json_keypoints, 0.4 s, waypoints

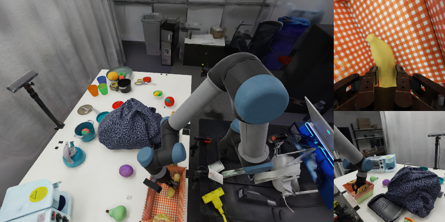R 323 238 40, -42 7 -90, 81 -43 -41, 28. Camera 316 527 910, 8 -68 -73, -99 -12 0
{"arm": {"points": [373.6, 229.9, 148.2, 303.8, 248.3, 49.3, 342.4, 227.7, 29.9]}}

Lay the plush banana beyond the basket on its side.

{"arm": {"points": [475.1, 225.6, 275.9, 431.4, 252.1, 166.9, 443.5, 237.6, 160.3]}}
